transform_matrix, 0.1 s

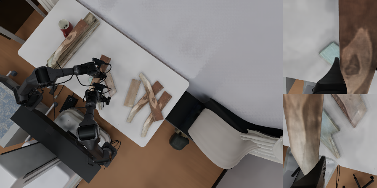R 255 -58 134, -1 -1 -100, 35 -94 1, 99. L 371 60 116, -2 1 -100, 26 -96 -2, 60. Camera 356 -325 1443, 7 5 -100, 59 -81 0
right matrix: 0.935 0.354 -0.010 0.255 0.354 -0.935 -0.015 -0.058 -0.014 0.010 -1.000 0.134; gripper: 0.099
left matrix: 0.965 0.263 -0.024 0.371 0.263 -0.965 0.009 0.060 -0.021 -0.015 -1.000 0.116; gripper: 0.060

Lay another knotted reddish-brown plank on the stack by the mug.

right matrix: 0.885 0.466 -0.007 0.285 0.466 -0.885 -0.023 -0.129 -0.017 0.017 -1.000 0.121
left matrix: 0.981 0.196 -0.015 0.393 0.196 -0.980 0.020 0.131 -0.010 -0.023 -1.000 0.137; gripper: 0.020
